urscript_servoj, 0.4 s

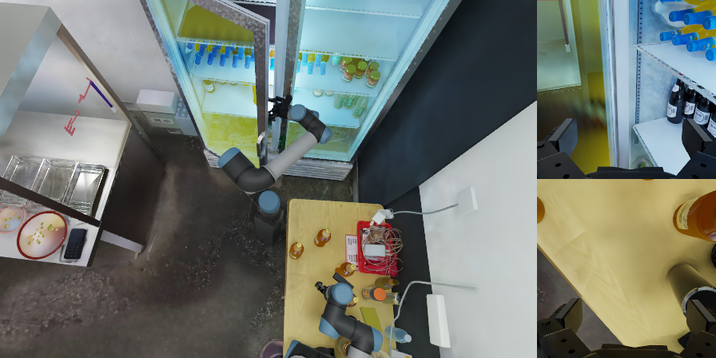R joints -204 -116 116 -89 -89 17, 100 -115 239, -3 -2 -100, 51 -86 0, 85. L joints -108 -100 99 -32 -25 -149, 119 867 396, -68 69 -24, 71 70 0, 85. Camera -157 -30 1695, 12 35 -93, 95 -32 0
servoj([-3.5624, -2.0252, 2.0331, -1.5450, -1.5602, 0.2931]) # right
rq_move(0) # right
servoj([-1.8923, -1.7522, 1.7248, -0.5644, -0.4419, -2.5976]) # left
rq_move(0) # left

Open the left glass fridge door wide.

servoj([-1.7146, -1.6660, 1.6861, -0.4967, -0.3626, -2.6891]) # left
